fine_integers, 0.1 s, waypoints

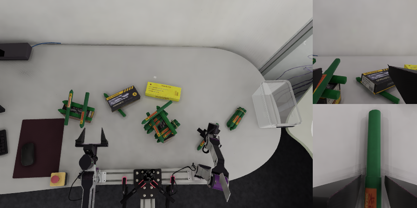R 234 -388 17, 32 -27 -91, -65 -76 -1, 33. L 239 289 194, 100 -1 -3, -1 -100 1, 88. Camera -7 14 1301, 33 -6 -94, -2 -100 5
23356,-38826,1730,27575,-10164,6029,3256,23908,28903,19431,22492,41,21759,8840

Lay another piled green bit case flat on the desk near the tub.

23369,-38830,1736,27602,-10137,5919,3402,23908,28903,19432,22492,41,21759,8840
